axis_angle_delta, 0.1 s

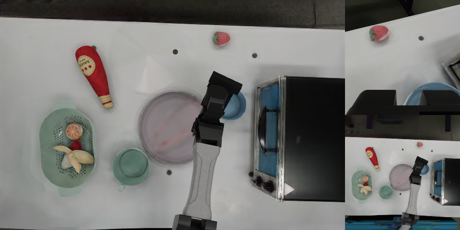R 600 -146 73, 60 -35 -72, -42 -90 9, 6. Camera 516 27 1046, 2 -2 -100, 2 -100 2

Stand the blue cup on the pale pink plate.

position: 0.2 0.0 0.7; rotation: -0.09 -1.00 0.00 0.2; gripper: 0.0
